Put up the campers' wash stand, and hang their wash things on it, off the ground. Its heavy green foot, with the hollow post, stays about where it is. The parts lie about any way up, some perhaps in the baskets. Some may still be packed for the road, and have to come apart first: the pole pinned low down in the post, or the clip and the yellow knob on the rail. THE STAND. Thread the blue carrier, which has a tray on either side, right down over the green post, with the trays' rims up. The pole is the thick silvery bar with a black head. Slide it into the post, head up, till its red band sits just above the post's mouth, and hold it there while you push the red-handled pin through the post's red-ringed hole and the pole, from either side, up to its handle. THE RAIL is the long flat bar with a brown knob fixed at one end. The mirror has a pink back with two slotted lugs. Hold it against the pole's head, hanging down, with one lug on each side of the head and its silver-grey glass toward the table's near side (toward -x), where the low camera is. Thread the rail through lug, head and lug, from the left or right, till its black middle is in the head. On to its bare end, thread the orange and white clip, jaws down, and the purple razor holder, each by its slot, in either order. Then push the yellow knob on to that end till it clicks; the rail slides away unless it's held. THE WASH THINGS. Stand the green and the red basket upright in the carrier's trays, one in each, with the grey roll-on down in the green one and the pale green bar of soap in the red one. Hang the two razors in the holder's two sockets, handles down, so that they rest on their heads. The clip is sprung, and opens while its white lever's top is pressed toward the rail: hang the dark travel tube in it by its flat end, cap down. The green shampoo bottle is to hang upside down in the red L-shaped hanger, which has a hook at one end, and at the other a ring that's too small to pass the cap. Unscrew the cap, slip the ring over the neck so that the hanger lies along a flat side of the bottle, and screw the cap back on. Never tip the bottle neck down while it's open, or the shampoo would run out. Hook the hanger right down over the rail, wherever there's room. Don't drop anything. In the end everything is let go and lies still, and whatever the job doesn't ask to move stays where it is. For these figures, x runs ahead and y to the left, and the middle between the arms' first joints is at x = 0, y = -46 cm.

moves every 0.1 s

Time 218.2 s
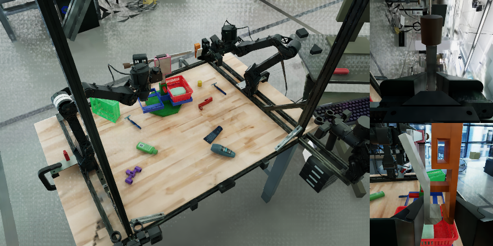C548 R513704547408508462462499592025 L452689513488501599500400501014

R500495497498500504490
R500495496498500504490
R500495497498501504490
R500497497498501504490
R500496497497500504490
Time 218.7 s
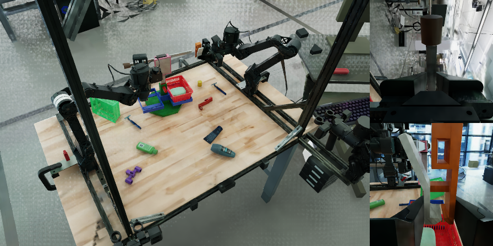C548 R513702545407500462462499593025 L452689513488501599500400501014

R500497498
hold
hold
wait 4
R498500496
R496499492
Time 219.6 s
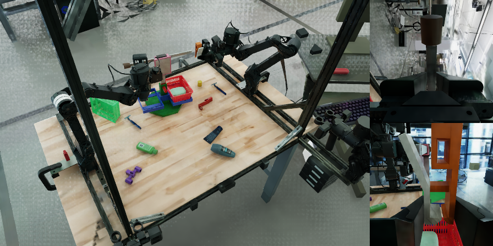C548 R513701543408498462462500592025 L452689513488501599500400501014

R494499489500499499490
R493499487
R494498488500498500490
R494498491
R497498495
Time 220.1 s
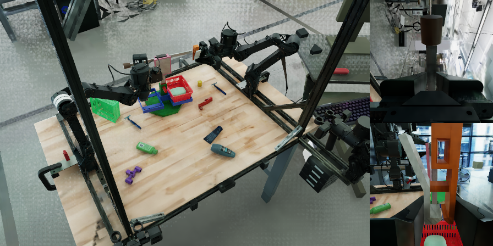C548 R510701538409499459459501591025 L452689513488501599500400501014

R499499497
R498500499
R495499498
R493499497
R493498498
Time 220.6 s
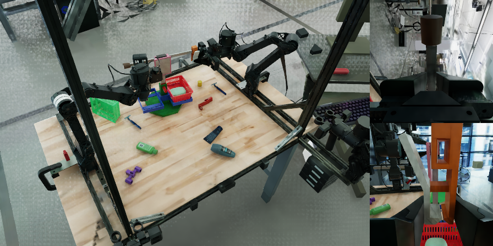C548 R508702537409499460460501591025 L452689513488501599500400501014

R495499499
R496498499
R496499498
R495498498
R496499498
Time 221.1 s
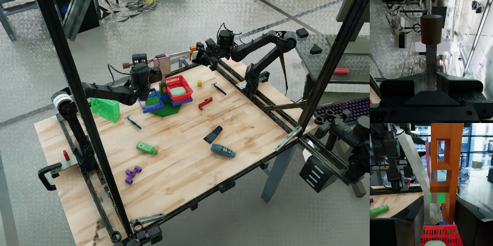C548 R506701536408499460460501592026 L451689513486501599500400501014

R496499497 L502499500
R496498497
R496498499
R498499500
hold
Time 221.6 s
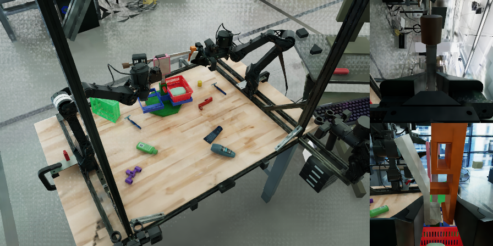C548 R505701536408499460460501592026 L451689513486501599500400501014

L502500500
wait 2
L502500499
hold
R503499501
R507500503
R510500504
R509502503
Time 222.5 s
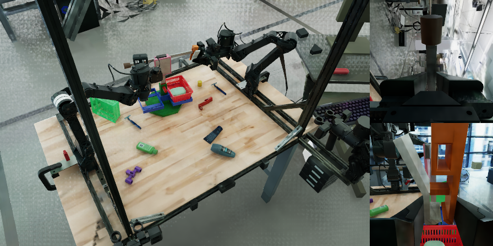C548 R507701537408499460460500592026 L453689513488501599500400501014

R508501502
R506501502
R505501501
R505501502
R506502502
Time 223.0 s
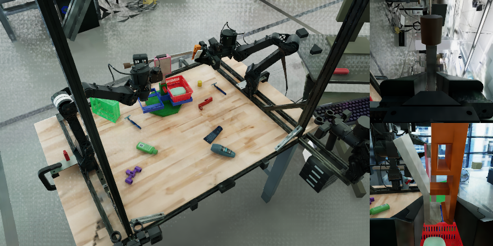C548 R510701538408499460460500592026 L453689513488501599500400501014

R506500502
R503501500
hold
hold
hold
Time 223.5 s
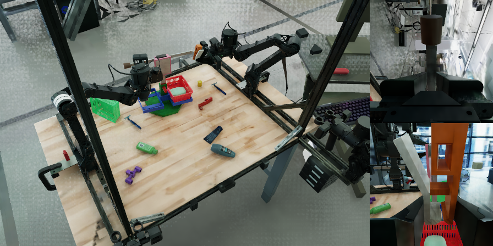C548 R511701538409499460460500591026 L453689513488501599500400501014

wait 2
R500500500501500497490
R499501499503500494490
R498499498505500492490
R498499498506500492490
R498499499505500492490
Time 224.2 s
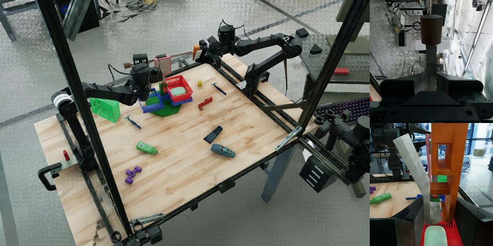C548 R510702538409512460460500591026 L453689513488501599500400501014

R498500499504500493490
R499499499502500497490
hold
R498500499
R496500498
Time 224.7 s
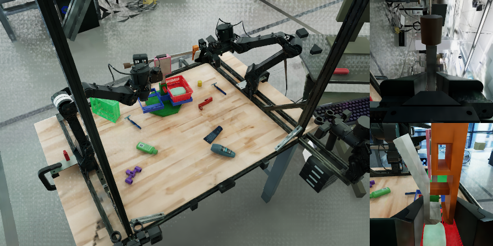C548 R509702537410517460459499591026 L453689513488501599500400501014

R494499497
R493499497
R495499499
R496500499
R496499498
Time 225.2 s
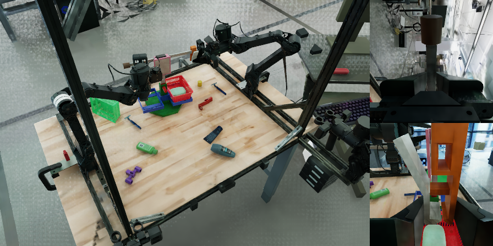C548 R507702536410517461460499592026 L452689513486501599500400501014

R495499497
R496499498
R496500498
R496499498 L503501500
R497499498 L503501500
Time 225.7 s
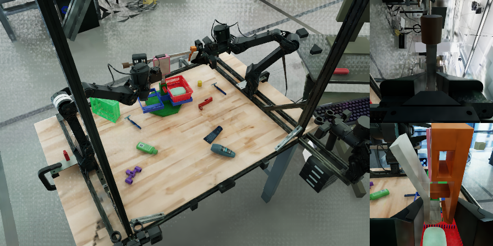C548 R505702535410517460459499591026 L451688513486501599500400501014

R498499499 L502500499
hold
L503501500
L502501500
L502500500
L502500500
L502501500
L503501500
L503501500
L502500500
L502500500
L502500500
L502500499
L503500499
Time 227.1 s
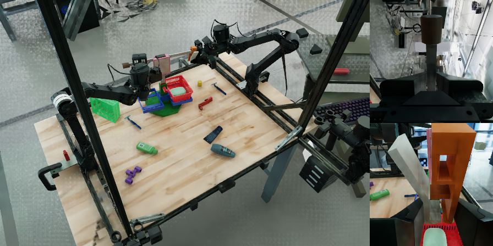C548 R505702535410517460459499591026 L451688513486501599500400501014

R494500498 L503501499
R488500496 L502500500
R483499493 L502501500
R482499492 L503501500
R488500495 L503501500
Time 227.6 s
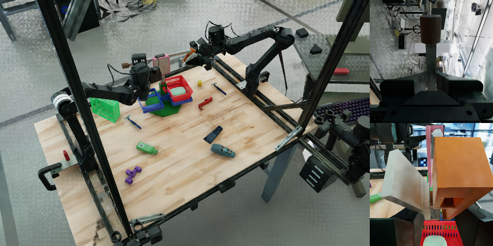C548 R498702533410518460459499591026 L451688513485500599499400500014

R490499496 L503500500
R489498495 L504500499
R489497495 L503501500
R491496497 L503501500
R492495497 L504500500
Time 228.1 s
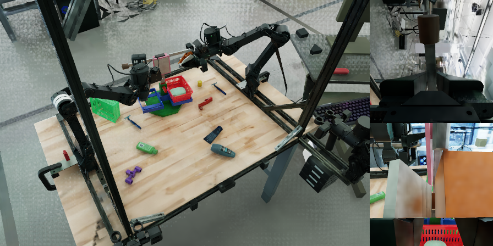C548 R494704530410520460459500591026 L451689513485501599500400501014

R494496497 L504500500
R495494498 L504500500
R495494498 L503499500
R495495498 L503499500
R495494498 L503500499
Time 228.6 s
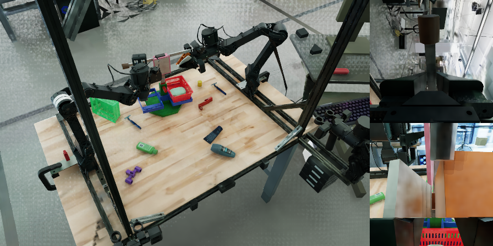C548 R491704529410520460460500591026 L451689513485501599500400501014

R497495499 L503500499
R499494500 L503499500
R500494501 L503500500
R500495500 L503500499
R500494500 L504500500
R500495500 L503500500
R500495501 L503500500
R500495501 L504500499
R499494501 L504500499
R500494500 L503500500
R500494501 L502500500
R500494500 L503500500
R500495500 L503499499
R500494500 L503500500
R500494501 L503499500
R500498501 L503500500
R500501501 L503500500
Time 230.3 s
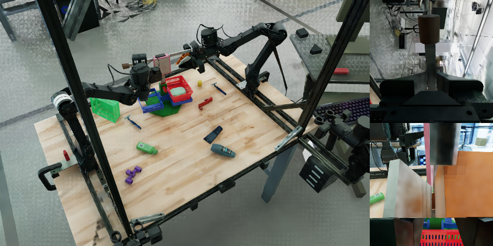C548 R491704529410520460460500591026 L451689513485501599500400501014

R501505500 L503500500
R501507500 L502500500
R505509502 L502501500
R508510503
R517507507
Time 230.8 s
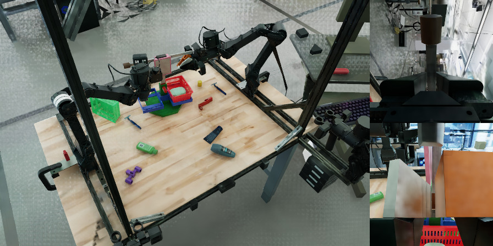C548 R493707530410517460460499591026 L452689513488501599500400501014

R524505510
R525502510502501495490
R523502508505501490490
R518498506507501486490
R515498506508501484490
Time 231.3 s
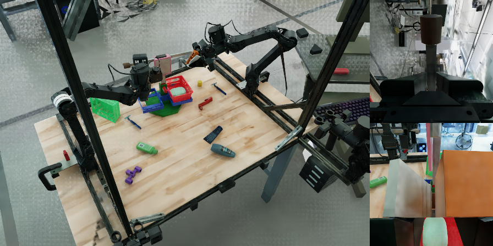C548 R504707534413532463460498592026 L452689513488501599500400501014

R514496505509502483490
R514497506509502483490
R514497506509502483490
R513497506508502484490
R509499504505501489490
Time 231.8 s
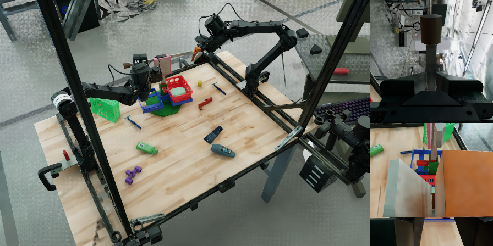C548 R510705537425560472462496592026 L452689513488501599500400501014

R508499503504501491490
R508500502504501491490
R507499503505501491490
R506500503504501493490
R504499501502500496490
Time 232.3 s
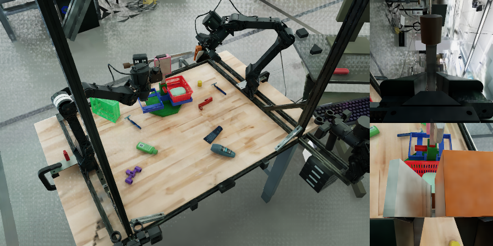C548 R514704538433571477463495593026 L452689513488501599500400501014

R504500502502500496490
R505501502503500495490
R505499502503500494490
R505499502503501494490
R503500501502501496490
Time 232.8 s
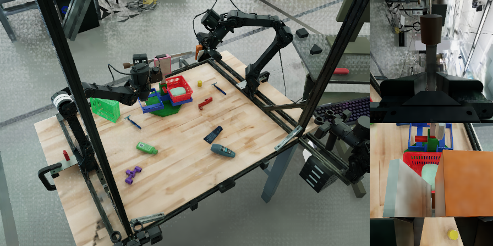C548 R516703539439577481462494592026 L452689513488501599500400501014

hold
hold
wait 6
R498500498
R496500496501502500490
R494500496502503500490
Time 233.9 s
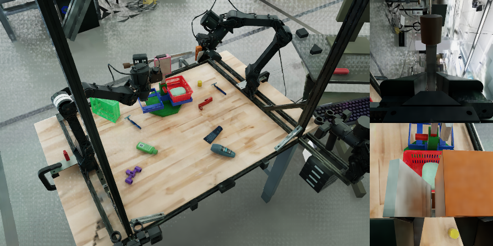C548 R515704538440578482463493593026 L452689513488501599500400501014

R493499497502502500490
R494499498502501500490
R495499498
R495498498
R495499499
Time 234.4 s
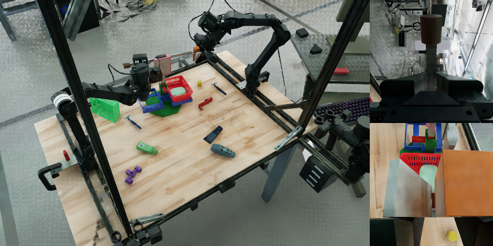C548 R512704537440579485465491593026 L452689513488501599500400501014

R495499499
R495499499
R497499499
hold
hold
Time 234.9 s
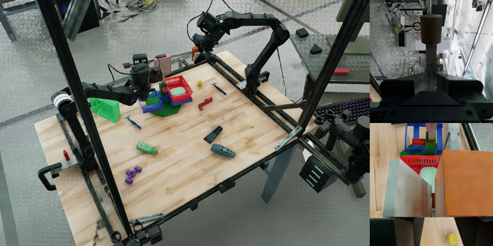C548 R511704536440579485465491593026 L452689513488501599500400501014

hold
R498499500
R497498500
R496500499
R495499498
R494499498
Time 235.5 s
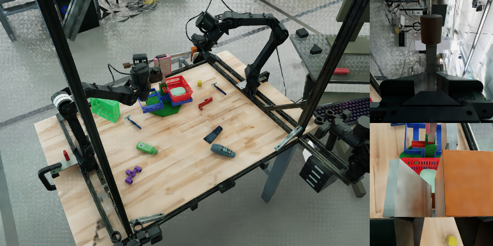C548 R509703536440579485465491593026 L452689513488501599500400501014

R494500499
R496499499
R497500499
R496499499
R497500498
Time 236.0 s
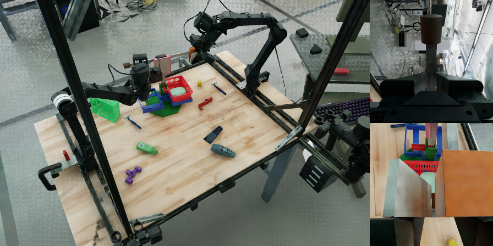C548 R507703535440579485464491593026 L452689513488501599500400501014

R497500499
R497500499
R498499499
hold
hold
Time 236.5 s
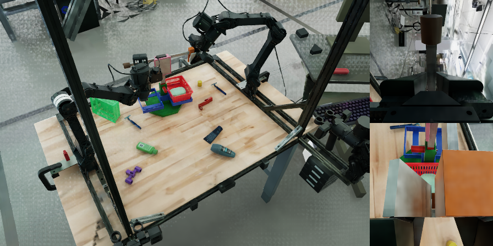C548 R506703535440579485465490593026 L452689513488501599500400501014

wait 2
R497500499
R494500498
R491500497
R490499497
R493500498
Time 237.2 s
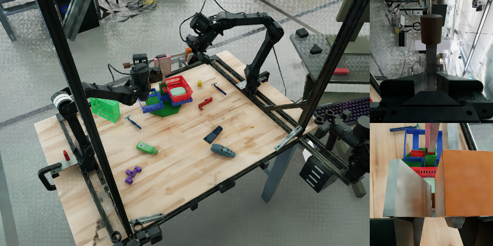C548 R503703534440579485464491593026 L452689513488501599500400501014

R495500498
R495499498
R495500498
R495499498
R495500498
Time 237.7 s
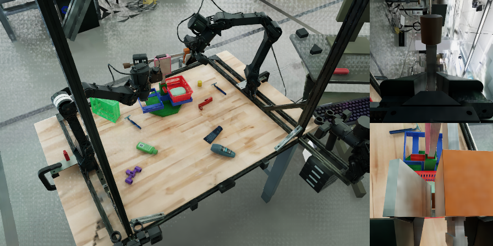C548 R501703533440579485465491593026 L452689513488501599500400501014

R495501498
R495500499
R497500499
hold
hold
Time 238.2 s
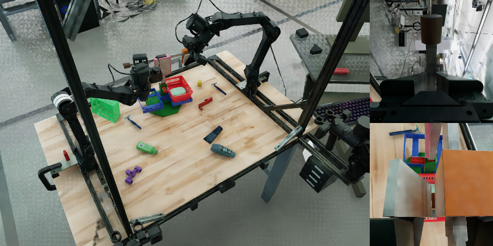C548 R499703532440579485464491593026 L452689513488501599500400501014

hold
R500500500500500500517
R500500500500500500517
R500500500500500500515
hold
hold
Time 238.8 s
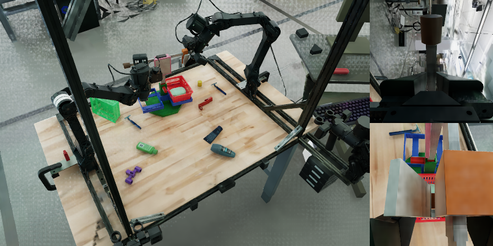C548 R499703532440579485464491593042 L452689513488501599500400501014

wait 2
R506500503
R512500505
R519502507
R522502508
R519502506
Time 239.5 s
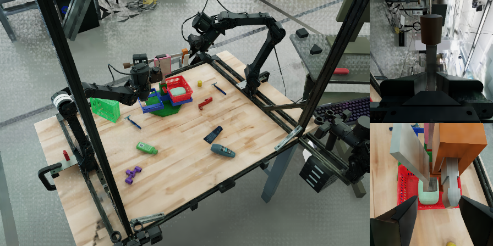C548 R505703535440578485465491593042 L452689513488501599500400501014

R516501505
R516505505504500500500 L501500499500500500515
R518509505507500501500 L500500500500500500515
R522513505510500503500 L503501488499500500513
R525515507512500504500 L505501476499501499500
